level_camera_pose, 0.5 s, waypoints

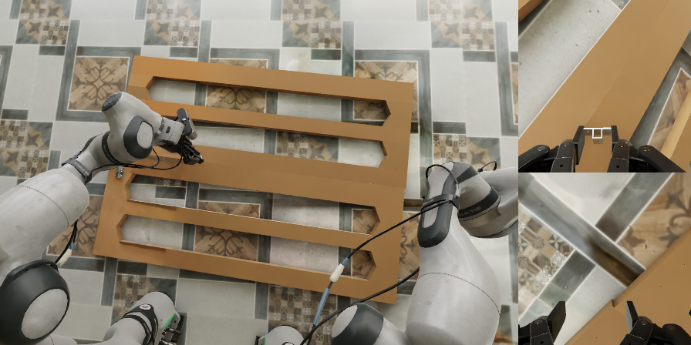R 522 882 38, 0 100 0, -81 0 -59, 68. L -281 907 170, 38 89 -26, 43 -42 -80, 33. Camera 1003, -6 99 12, 100 6 0
R630721260500600500419500441068 L430727293538589474543458420033

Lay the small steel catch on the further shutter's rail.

R630720260500600500419500441068 L382727303512592462585471457000
